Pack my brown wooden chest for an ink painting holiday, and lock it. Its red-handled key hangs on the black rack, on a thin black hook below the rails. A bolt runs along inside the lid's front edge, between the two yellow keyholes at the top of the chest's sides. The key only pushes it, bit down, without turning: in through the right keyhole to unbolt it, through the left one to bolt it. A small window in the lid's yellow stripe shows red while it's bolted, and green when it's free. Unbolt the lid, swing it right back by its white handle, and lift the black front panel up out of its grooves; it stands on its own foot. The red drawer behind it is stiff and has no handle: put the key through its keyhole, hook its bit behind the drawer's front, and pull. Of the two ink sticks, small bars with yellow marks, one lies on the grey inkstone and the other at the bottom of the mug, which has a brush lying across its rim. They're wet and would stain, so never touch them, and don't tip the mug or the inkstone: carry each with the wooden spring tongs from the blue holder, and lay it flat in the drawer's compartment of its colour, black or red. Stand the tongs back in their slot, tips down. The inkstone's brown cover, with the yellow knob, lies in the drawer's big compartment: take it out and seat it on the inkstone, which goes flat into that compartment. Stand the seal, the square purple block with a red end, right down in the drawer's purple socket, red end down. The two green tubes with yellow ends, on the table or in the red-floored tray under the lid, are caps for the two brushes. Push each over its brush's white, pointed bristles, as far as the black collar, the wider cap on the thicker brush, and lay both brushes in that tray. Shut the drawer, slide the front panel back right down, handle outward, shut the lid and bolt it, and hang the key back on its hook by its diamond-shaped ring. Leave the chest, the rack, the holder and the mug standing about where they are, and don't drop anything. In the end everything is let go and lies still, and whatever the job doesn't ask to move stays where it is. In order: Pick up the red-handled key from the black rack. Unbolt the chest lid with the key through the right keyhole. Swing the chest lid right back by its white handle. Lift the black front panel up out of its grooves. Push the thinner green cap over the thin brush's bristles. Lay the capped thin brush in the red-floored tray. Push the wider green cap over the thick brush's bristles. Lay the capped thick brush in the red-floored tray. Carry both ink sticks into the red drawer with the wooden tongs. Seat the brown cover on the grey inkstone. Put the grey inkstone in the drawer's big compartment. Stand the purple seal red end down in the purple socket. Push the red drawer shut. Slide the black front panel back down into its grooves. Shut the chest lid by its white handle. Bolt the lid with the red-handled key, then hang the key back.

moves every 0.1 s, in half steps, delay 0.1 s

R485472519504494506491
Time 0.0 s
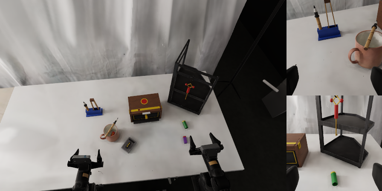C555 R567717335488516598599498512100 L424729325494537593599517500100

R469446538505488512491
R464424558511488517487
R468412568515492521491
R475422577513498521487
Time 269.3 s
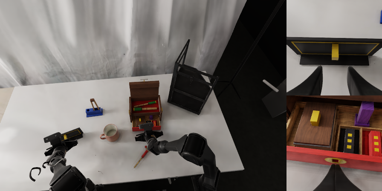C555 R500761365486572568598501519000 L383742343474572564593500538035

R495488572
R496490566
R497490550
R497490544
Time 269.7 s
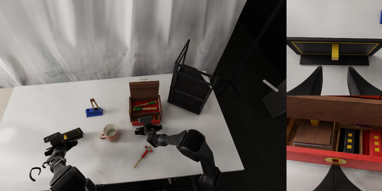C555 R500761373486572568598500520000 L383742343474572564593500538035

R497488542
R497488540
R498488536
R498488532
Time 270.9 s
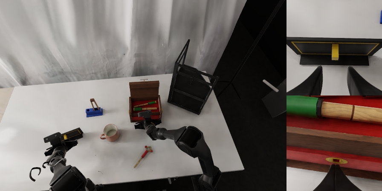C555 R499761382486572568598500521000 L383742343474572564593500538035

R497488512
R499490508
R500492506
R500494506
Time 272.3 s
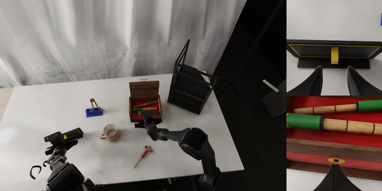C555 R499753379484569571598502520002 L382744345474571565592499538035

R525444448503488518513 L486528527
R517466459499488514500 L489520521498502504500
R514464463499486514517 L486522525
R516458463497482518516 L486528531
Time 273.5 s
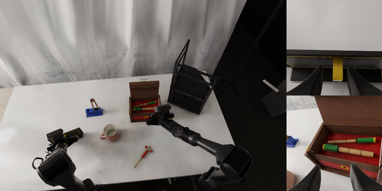C555 R509718370451552570587528540044 L379753352473572564592501538035

R547470449494482496500 L502500506
R533484456492486495500
R541496455491492489507
R555504451489494485507
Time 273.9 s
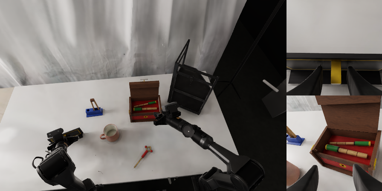C555 R517710366447551567585527546050 L379753353473572564593501538035

R569500448491498483500
R553508455491496485500
R553518455487502485506
R563524454487504481506
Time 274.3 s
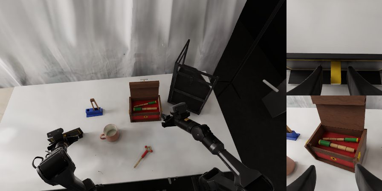C555 R527705361451555568586521546056 L379753353473572564593501537035

R575524451487508479500
R559526460489506483500
R559530460487510483505
R565530456485514481505
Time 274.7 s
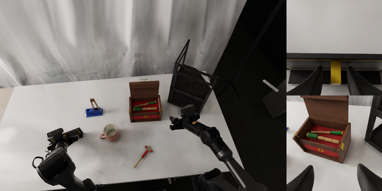C555 R538704357460559570590513541061 L379753353473572564593501537035

R575530455485516479500
R561532462487514483500
R550530465489512485500
R542530469489512489500
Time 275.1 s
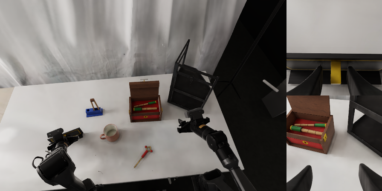C555 R549703352472564572595505532063 L379753353473572564593501537035

R540530471489512489500
R532532472487510491500
R526532476488508493500
R522532477488506495500
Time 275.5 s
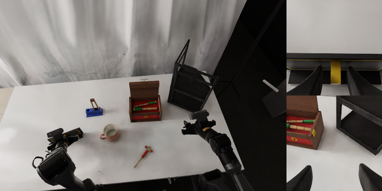C555 R556703349481566573597500526063 L379753353473572564593501537035

R517530481490504495500
R513530481488504495500
R511530481488502495500
R513530481488504495500
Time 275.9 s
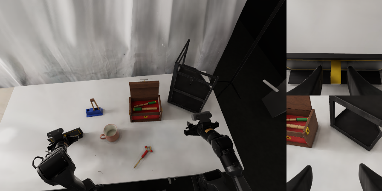C555 R559704348485567573598498522063 L379753353473572564593501537035

R509528485490502497500
R503526486492500497500
R499526488492498499500
R495528490490498499500
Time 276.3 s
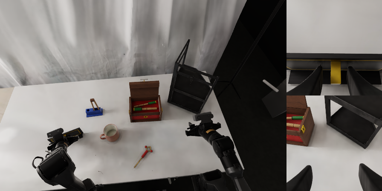C555 R561703347487567573598497520063 L379753353473572564593501537035

R495530490490498499500
R495528490490498499500
R495522490492498501500
R496514494
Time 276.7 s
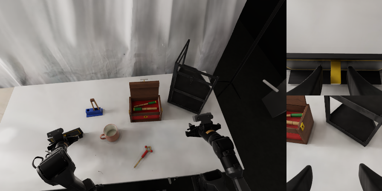C555 R561706346487569572598497520063 L379753353473572564593501537035

R496508496
R496504498
hold
hold
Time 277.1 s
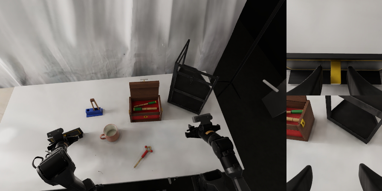C555 R560707346487570570598498521063 L379753353473572564593501537035

hold
hold
hold
L500500498500500500464
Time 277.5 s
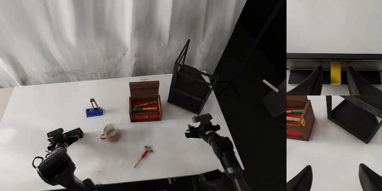C555 R560707346486570570598498521063 L379753353473572564593501537035

L500500500500500500464
L500502500500500500479
L500502498500500500489
L500500498500500500489
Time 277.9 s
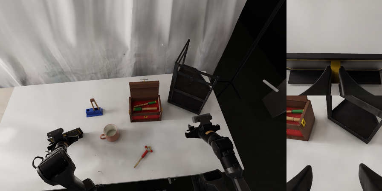C555 R560707346486570570598498521063 L379753353474572564593501537012

L500500500500500498489
hold
hold
hold
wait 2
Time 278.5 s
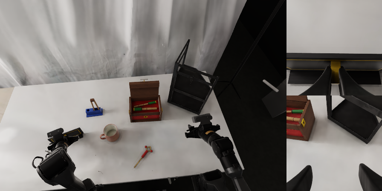C555 R560707346486570570598498521063 L379753353474572564593501537012

L498484498
L498466496
L511448513500500504490
L522434531499502512490
L551424555503504516490
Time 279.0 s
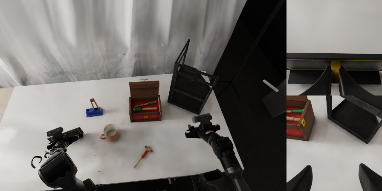C555 R560707346486570570598498521063 L381748355475573563594502535012

L572420567505508518490
L579426555505506514490
L574434541505504510490
L568442530505502508490
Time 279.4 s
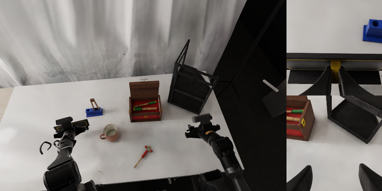C555 R560707346486570570598498521063 L394738365473570566595511528012

L545458519506498504490
L545458513506498502490
L555454514506502502490
L569448514506504502490
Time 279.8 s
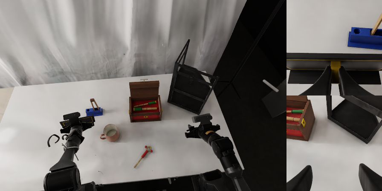C555 R560707346486570570598498521063 L403733368472569566595512527012

L554458509
L554460509504502500490
L559460510502504498490
L573454513502504496490
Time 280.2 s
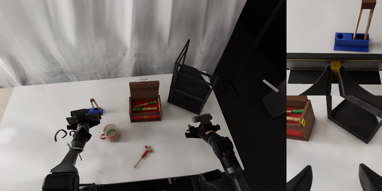C555 R560707346486570570598498521063 L413728370474569568596513524012

L555462510504504496490
L555466512502502496490
L561468518502504496490
L575466525502504494490
